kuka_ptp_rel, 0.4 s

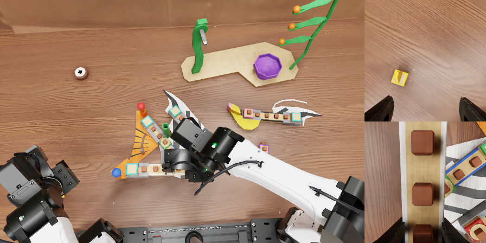R joints 52 92 67 -57 -11 -36, 180 16 126, -1 25 -97, 100 -2 -2, 31. L joints 38 45 44 -59 2 3, 168 370 181, 40 28 -87, 55 -83 -1, 60. Camera 44 46 888, 34 -2 -94, -6 -100 0

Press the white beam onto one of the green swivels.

R: PTP_REL {A1 -6.11, A2 10.04, A3 11.53, A4 -5.25, A5 -2.24, A6 -15.88}
R: GRIP(0.0)
L: PTP_REL {A1 1.30, A2 0.39, A3 0.44, A4 -0.27, A5 0.34, A6 0.14}
